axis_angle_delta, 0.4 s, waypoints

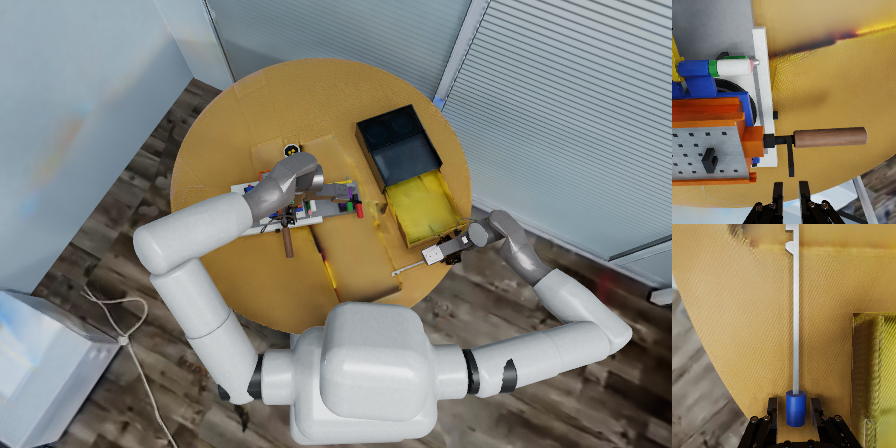R 325 -287 17, -2 22 -98, 94 33 5, 31. L 403 184 189, -4 25 -97, -99 -16 0, 14. Camera 38 52 1227, 31 -1 -95, -2 -100 0

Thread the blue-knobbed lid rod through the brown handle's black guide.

right position: 0.2 0.1 -0.4; rotation: -0.06 -0.24 -0.97 0.1; gripper: 0.0
left position: 0.0 0.0 0.0; gripper: 1.4
